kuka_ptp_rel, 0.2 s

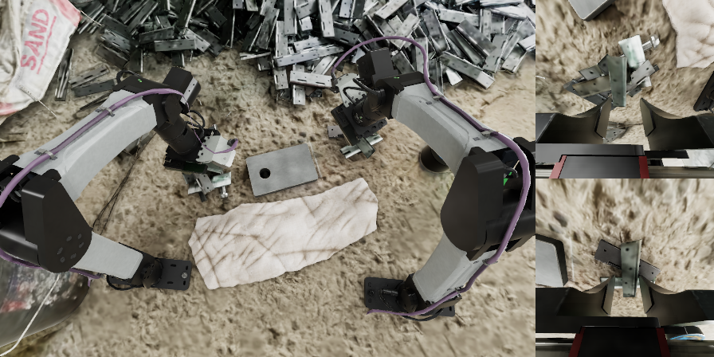R joints 18 116 85 -44 -5 -20, 389 -183 37, 22 16 -96, 61 -79 1, 48. L joints -15 100 72 -67 14 85, 275 229 72, -13 -22 -97, -98 18 10, 57. Camera 57 -3 716, 28 6 -96, 8 -100 -4

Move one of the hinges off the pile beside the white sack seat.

R: PTP_REL {A1 0.05, A2 -0.03, A3 -0.05, A4 -0.03, A5 0.28, A6 0.08}
R: GRIP(48.0)
L: PTP_REL {A1 0.00, A2 -0.22, A3 -0.20, A4 0.09, A5 -0.01, A6 0.00}
L: GRIP(55.7)
